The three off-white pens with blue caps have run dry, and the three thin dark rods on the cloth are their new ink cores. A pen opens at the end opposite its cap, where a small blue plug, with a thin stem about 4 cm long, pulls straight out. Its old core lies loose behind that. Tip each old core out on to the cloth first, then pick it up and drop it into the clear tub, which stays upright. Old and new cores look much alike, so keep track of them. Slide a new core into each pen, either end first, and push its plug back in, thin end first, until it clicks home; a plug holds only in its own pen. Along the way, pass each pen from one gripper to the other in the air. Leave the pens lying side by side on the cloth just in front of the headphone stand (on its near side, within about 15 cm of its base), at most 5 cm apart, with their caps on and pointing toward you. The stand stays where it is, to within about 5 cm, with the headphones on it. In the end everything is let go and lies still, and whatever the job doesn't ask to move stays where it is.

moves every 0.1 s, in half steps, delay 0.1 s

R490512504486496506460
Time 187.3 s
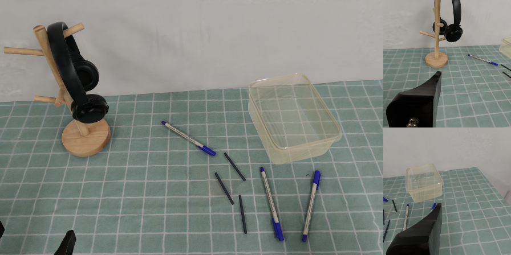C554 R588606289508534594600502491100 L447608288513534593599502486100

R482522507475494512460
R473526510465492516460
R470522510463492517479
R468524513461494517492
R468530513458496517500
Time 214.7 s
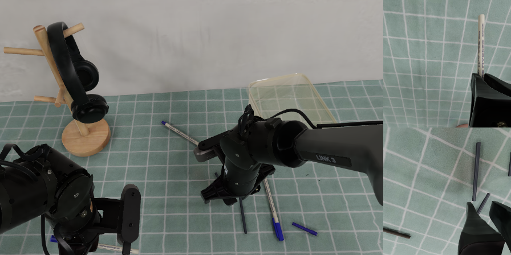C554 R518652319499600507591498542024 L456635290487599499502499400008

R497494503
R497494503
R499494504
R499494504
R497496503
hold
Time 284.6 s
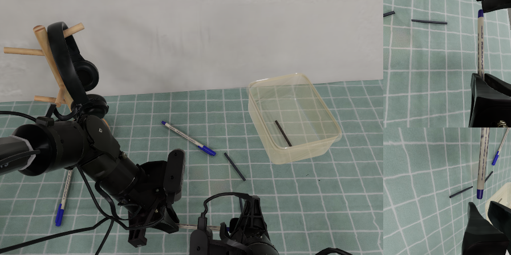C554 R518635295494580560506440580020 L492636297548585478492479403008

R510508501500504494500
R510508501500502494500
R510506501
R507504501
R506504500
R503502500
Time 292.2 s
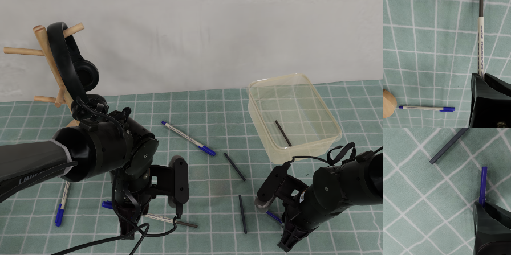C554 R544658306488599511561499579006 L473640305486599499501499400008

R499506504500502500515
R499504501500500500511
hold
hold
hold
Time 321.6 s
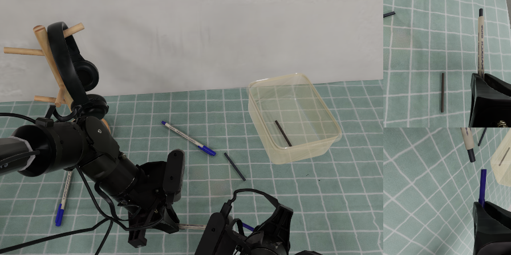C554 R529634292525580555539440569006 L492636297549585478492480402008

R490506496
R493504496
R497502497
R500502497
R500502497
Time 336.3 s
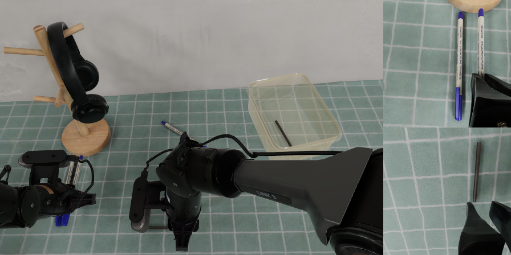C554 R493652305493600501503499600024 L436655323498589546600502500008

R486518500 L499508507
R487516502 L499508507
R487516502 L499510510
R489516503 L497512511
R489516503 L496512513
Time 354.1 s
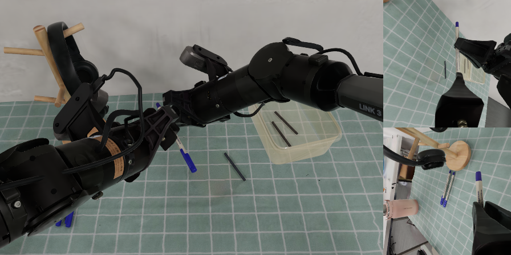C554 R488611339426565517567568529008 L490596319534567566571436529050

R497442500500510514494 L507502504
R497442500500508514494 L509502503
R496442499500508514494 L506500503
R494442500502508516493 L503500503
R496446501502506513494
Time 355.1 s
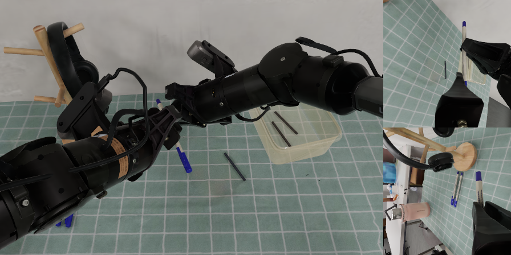C554 R488606337423560519563574521008 L491597320533567566572437529050

R496458507507502507493
R496464507506502506494
R497476506
R497486506
R499492504
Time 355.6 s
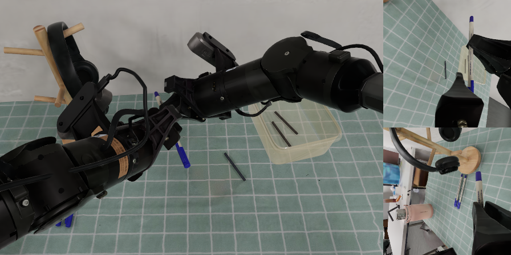C554 R488602338421558521562575523008 L491597320533567566572437529050

R499496501
hold
hold
hold
L506510511500502500475
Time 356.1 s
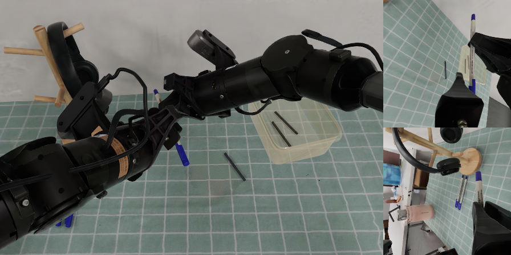C554 R488601338421558522561576523008 L491597320533567566572437528050

L509518523500502500475
L513520527500502500488
L512516525
L510512521
L506506514
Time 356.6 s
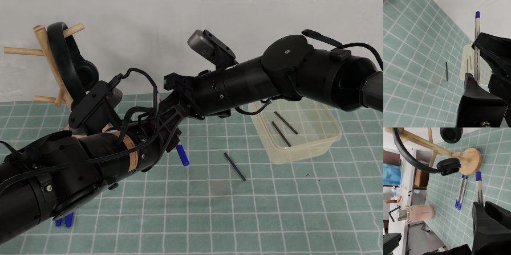C554 R488601338421558522561576523008 L492601323533568565573438528025

L506506511
L507506510
L509508511
L510508510
L509506508
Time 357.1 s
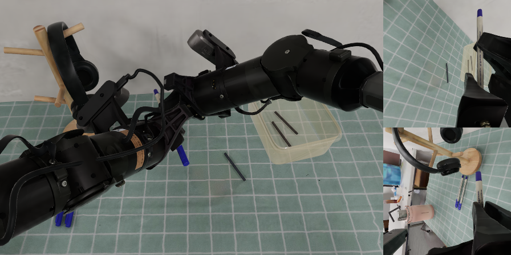C554 R488601338421558522561576523008 L494603325533568565574439527025

L506502506
L503500506
L503498503
L501496501
hold
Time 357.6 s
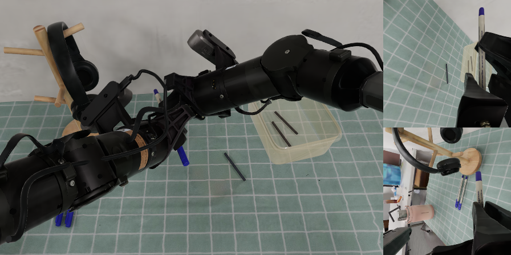C554 R488601338421558522561576523008 L494604326533568565574438527025

hold
L501498501501500496475
L501498501500500497475
L500500500500500497490
L501500499499500499494
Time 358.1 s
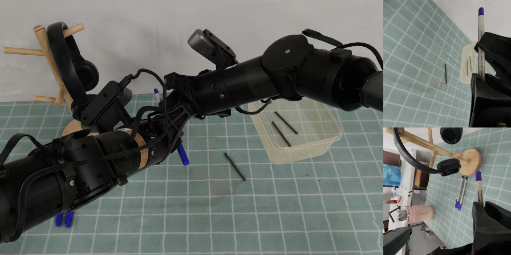C554 R488601338421557522561576523008 L494604327534568565573437527008

L500500500500500500494
L500500500500500500494
hold
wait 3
R500502500500498500515
R500502500500498500515
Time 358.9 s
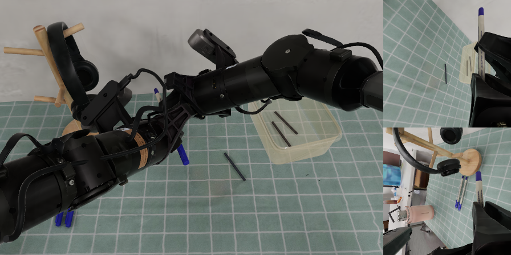C554 R488601338421557522561576523009 L494604327534568565573437527008

R500502500500500500511
hold
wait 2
R525486500501504499500
R550472501504508499500
R555478529511508489500 L499504493500506508494
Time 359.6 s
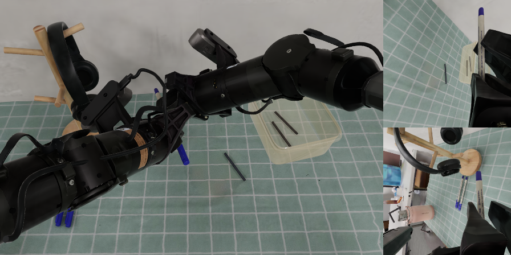C554 R489600338421557523561576522022 L494603327534568565573437527008

R550492560517506480500 L497510489502514516494
R542506577518504476500 L496512484502520524494
R541516584519506472500 L494516480500524528494
R542524583519506469500 L491518477500526531494
R536524569515504473500 L496514479502524527494
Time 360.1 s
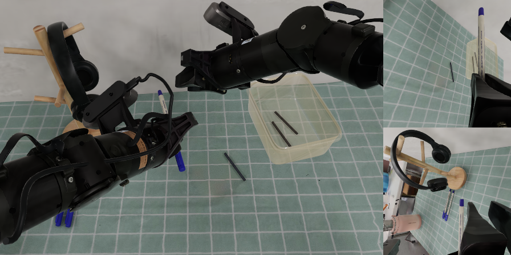C554 R497597350429562533571564529022 L494606325533571562582446519008

R549526556514506469500 L497514477502528527494
R561530546514506463500 L497516475500532531494
R577536525511506455500 L497520469500536534494
R585540508509506450500 L495522468499538535494
R588540485507506453500 L495520470498538531494
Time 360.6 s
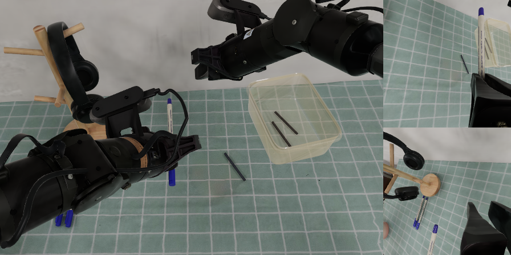C554 R506603359446574541584542534022 L493609321530577556593463500008

R587536465504504456500 L497518472497538528494
R568528465502504466500 L498514476497530523494
R565524465504502467500 L497514480497528520493
R566524461502500466500 L496514482496530521493
R562522463502500469500 L497514483496530518494
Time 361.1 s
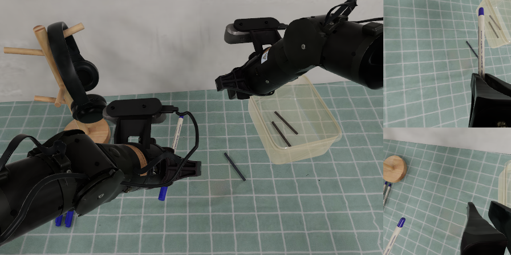C554 R521610352469585543593517534022 L493613316529583548595479479008

R562524460504498467500 L496516482496532518493
R567526454504496465500 L494520480495532520494
R556524460502496469500 L494518483495528517493
R552524456504492467500 L494522483493532518494
R550526446507488465500 L494524480493538518493
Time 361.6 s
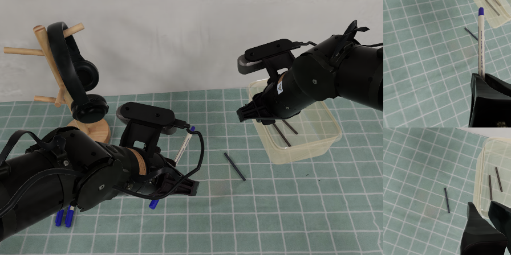C554 R532615343487589543593496537022 L492616312528587540591489459008

R539520457505490472500 L497518483494530514494
R532520456505486472500 L496520482493532513494
R526520450507482470500 L496524482490536513493
R525524440508476466500 L497528477489546514494
R518526436508470466500 L495528476487550513494
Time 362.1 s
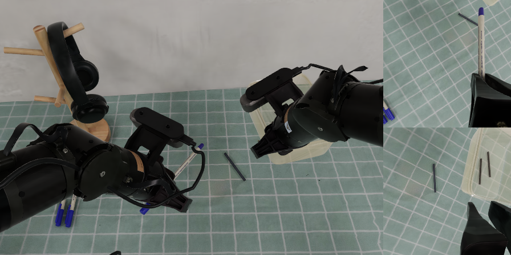C554 R539620331501590544585476547022 L491620309528591530579496439008

R508526438510466467500 L497528475487550510493
R501522439510464470500 L500530475487550507494
R495520442511464474500 L500530475489550503494
R492520442510462476500 L503528475489552500493
R490520445510460479500 L505528474487552496493
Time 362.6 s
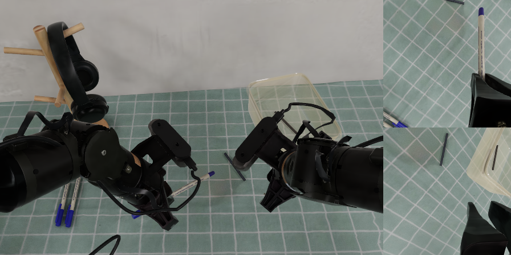C554 R539626317509587549563457565022 L490625305530594513555494417008

R488520446508460480500 L505528474487552493494
R488518446510458482500 L505528474487550490493
R488518446510458482500 L508528474489550486493
R484518448508458483500 L510528473487550482493
R480520449510458484500 L511526474488548477493
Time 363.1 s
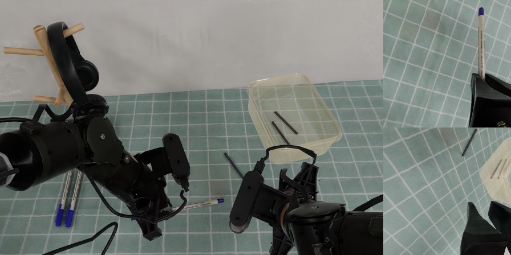C554 R537631304506583555534446577022 L490631301537593496523486404008

R463520455508460486500 L512524476491546475493
R454518461507464487500 L512520476494540475493
R460516472506472489500 L512514479494532477493
R465512488504484493500 L508506483494520486493
R466506500504494496500 L507502484493510493493
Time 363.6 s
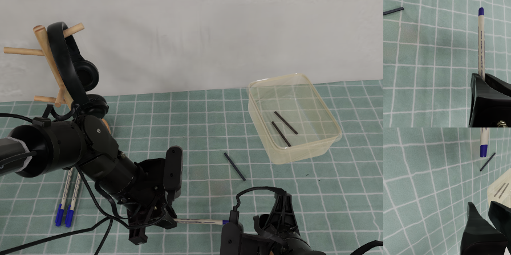C554 R530634295498581558510442581022 L491636299547587483497482402008

R468504505 L504498487494504497494
R476504505 L504498490494502497493
R483504503 L504498490494502497493
R489504503 L504498490494502497494
R489504503503500497500 L504498490
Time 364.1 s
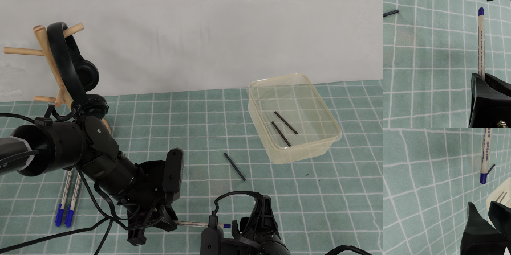C554 R522635295497581559507441581022 L491637298548585480493481402008

R489504503 L503498494
R489504503
R493504504
R500502503
R504502501
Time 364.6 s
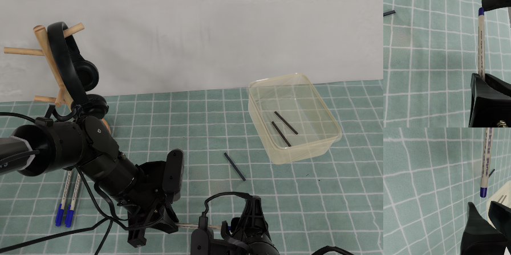C554 R519635295496580559506441580022 L491636297548585478492479402008

R504502501
R506502503
R504502504
R503502503
hold
hold
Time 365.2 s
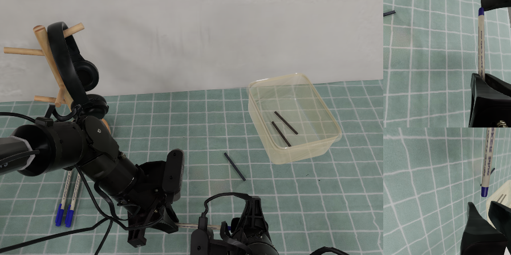C554 R520636295498580560506441580022 L491636297549585478492479402008

hold
hold
R492498503
R483498503
R477498503
R477498500500498500500
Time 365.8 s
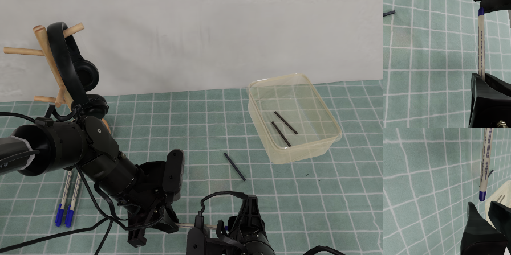C554 R518636296498580560506440580022 L491636297549585478492479402008

R486500500
R494500500
hold
hold
R501502499497500500479
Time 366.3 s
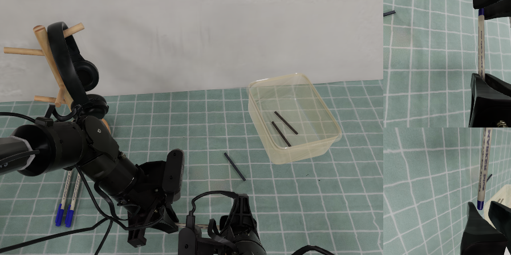C554 R515635296497580561505440580022 L491636297549585478492479402008

R501502499497500500479
R501502499497500500492
R501500499500500500495
R500500500500500500495
R500500500499500501495
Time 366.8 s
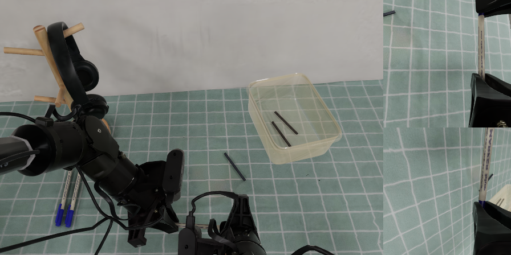C554 R515635296497580560505440580006 L492636297549585478492479403008

R513500498 L492500500
R524502498 L483500500
R534502497 L476500502
R544502498 L469502503
R554506499 L465504505
R559506502501506493495 L460506506
R564510504501508490495 L460508509506498506493
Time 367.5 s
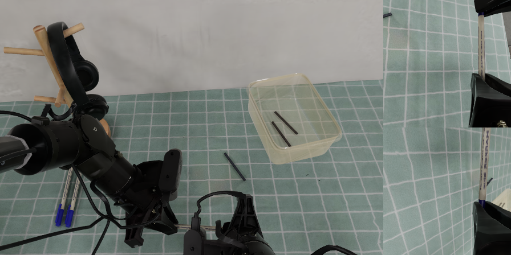C554 R515634295489580559505441581006 L491635296551582475491477403008

R565512505503510489495 L462508510506498506494
R571514508503512486495 L459510513507498507494
R576514508504514484495 L455510515507496507494
R582516508503514483495 L452512515509496508493
R557508505503510491495 L468506505506498506493
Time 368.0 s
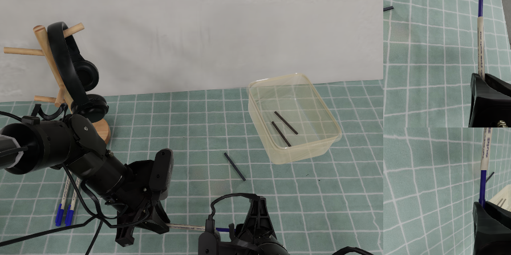C554 R520635294491580559504441581006 L488636297550583476491477403008

R527498504501506499495 L483500500
R514496503 L487500499
R509496503 L490500499
R509496503 L491500497
R509496503 L491500497
R509496503 L491500497
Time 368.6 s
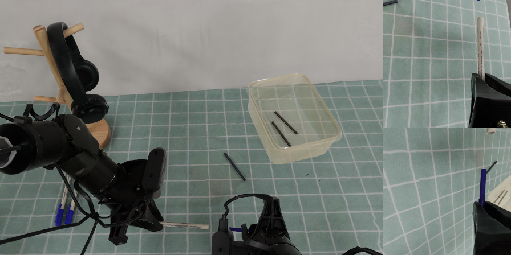C554 R526636294496581559504441581006 L485636298549584478492479403008

R506498503 L493500499
R503498503 L494500500
L497500500
hold
hold
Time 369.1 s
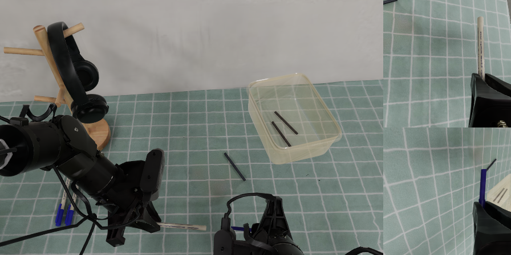C554 R527636295497580559505441580006 L484636298549585478492480402008

hold
R509512508487508499495 L493516504510498513493
R516524518473518496495 L486530509521494524493
R517534522462522499495 L482540513527492532493
R510540518456524505495 L482542516527490535493
R507544518456522510495 L492526514516492541493
R504544521456520516495 L502508510506496545493
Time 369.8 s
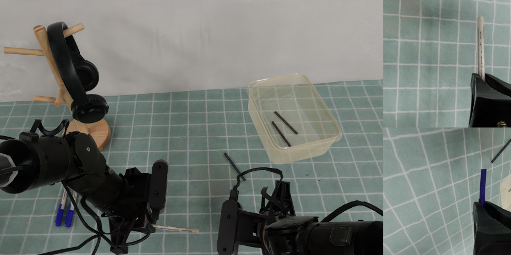C554 R533640300507590543518456588006 L480643299533594492497493400008

R503544525459520522495 L509492506501496548493
R502544530464520529495 L510488504502498549493
R500544534469520534495 L508490500503496551493
R500542537475520534495 L508492500508496547493
R493530533486514528495 L504494501506496534493
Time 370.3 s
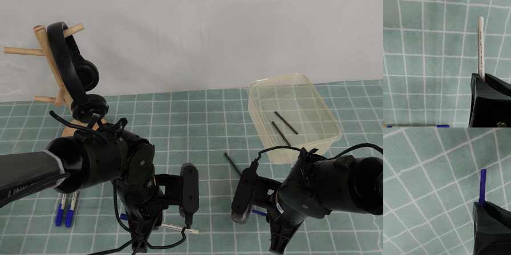C554 R538648305500599516538485591006 L482641300500600497498497400008

R490528530493510524495 L501498501503496520493
R492526528497506520495 L501502501502496510493
R493526527500506517495 L503504500
R492524526502506513495 L503504500
R492516520503504508495 L503504500
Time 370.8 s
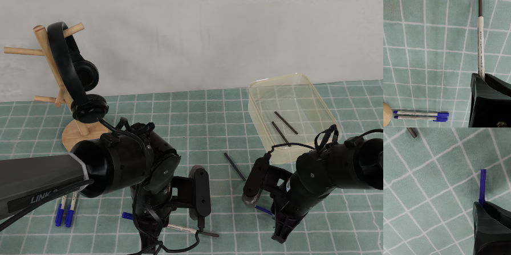C554 R539653309488599508546498589006 L482640300490600500500500400008

R492516517504502507495 L503504500
R492516517504502507495 L501504499
R493520516504502504495 L500504497
R494522514 L499504499
R494518514 L499504499
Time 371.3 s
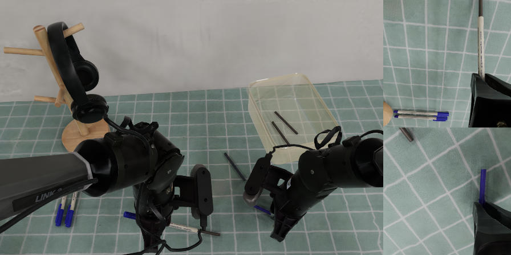C554 R539656310486599508547500588006 L483640301489599500501500400008

R493512513
R493506513504500504495
R493504513504500504495
R493504513
R493504513506502503515
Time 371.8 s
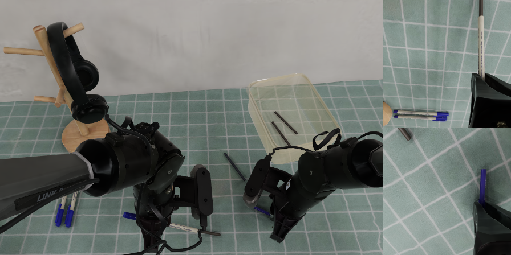C554 R539658310485599508547500588006 L483640301489599500501500400008

R494504511504502501515
R496502507504500501510
R496500504
hold
hold
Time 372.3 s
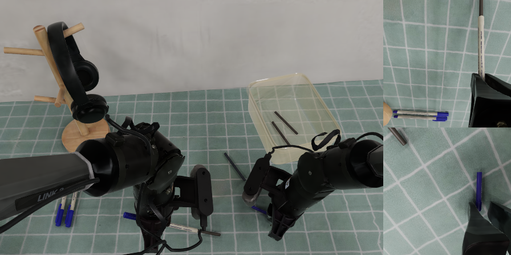C554 R539658311484598510548499588020 L483640301489599500501500400008

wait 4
R496474507501506501505 L482494499
R492448514503514506505 L465490499499502499493
R482450527499528501500 L450484499
R475464537490536496500 L445478499
R475480543489544489500 L445474502
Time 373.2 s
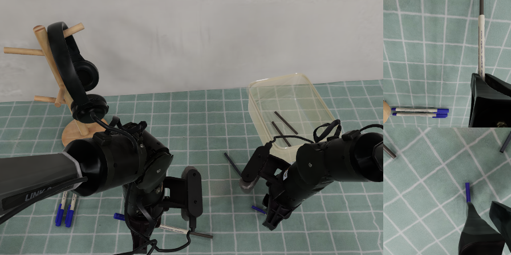C554 R536653316483598513557498582024 L478640300488599498500498400008

R478490540489544483500 L448474502504502499493
R490496521490532485500 L465476505
R495496517494528483500 L469478506
R495496517497526483500 L469480506
R496496521500528483500 L468480505
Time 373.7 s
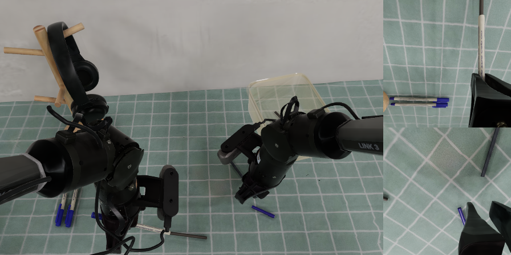C554 R530651324493599511575497566024 L469638300488599498499498400008

R500496514498520487500 L476482505
R504496510500516489500 L480484506
R503496508500514489500 L482484504504498499493
R503494511503516489500 L479484504
R502494513503516489500 L479484504
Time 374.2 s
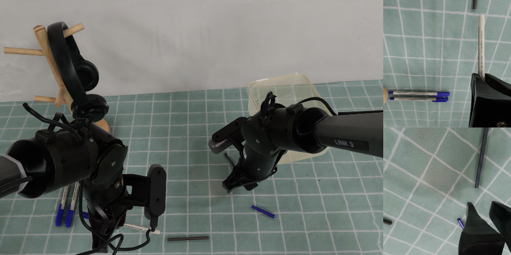C554 R527651328501599513583492556024 L465637300488599497500497400008

R503494511503516489500 L479486504
R503494511503516489500 L482486504
R506496506501510490500 L487486504
R507496501501506493500 L492486506
R510496498500502494500 L494486506
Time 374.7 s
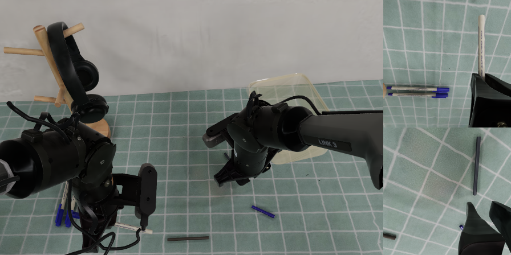C554 R525651330506599514586487549024 L461637299488599497500497400008

R511496500 L497488506
R511496500 L497488506
R511496500 L497488506
R508496500 L499490504
R506496500 L499494501
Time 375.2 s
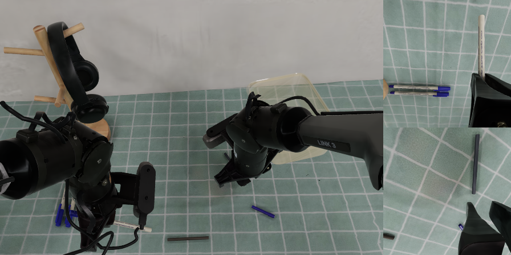C554 R526651330508599514586486548024 L461636300489599499500499400008

R503496500
hold
hold
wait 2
R497510506500500500490
R496520513501500501490
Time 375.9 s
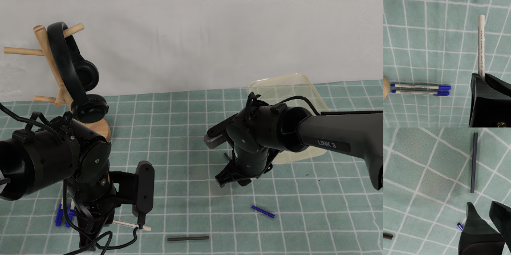C554 R527651330509599514586485548022 L461635300489599499500499400008

R494526514501500501495
R496530513
R494528514
R494524514
R494524511
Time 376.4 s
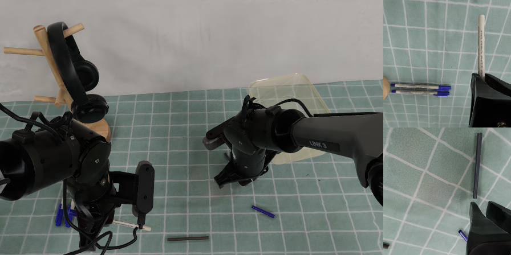C554 R526654331510599513586485548015 L461635300489599499500499400008

R497524509
R496526507
R496520507
R497514506
R497510506
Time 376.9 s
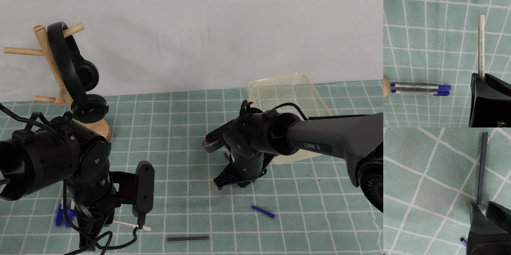C554 R526658331510599513586485548015 L461635300489599499500499400008

R497508506
R497508506
R497508506
R499506504501500501486
R500504503501500499486
hold
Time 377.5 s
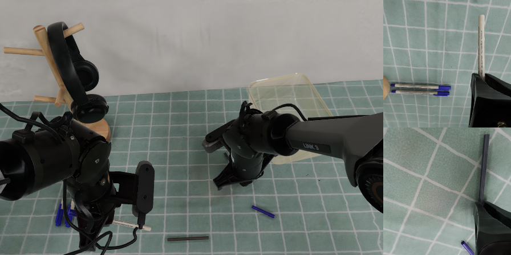C554 R526658332509599514586485548004 L461635300489599499500499400008

hold
hold
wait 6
R503474486501498499497 L524502498494500486493
R505446474506496497497 L549504495486500472493
R507450476 L545502497488500475493
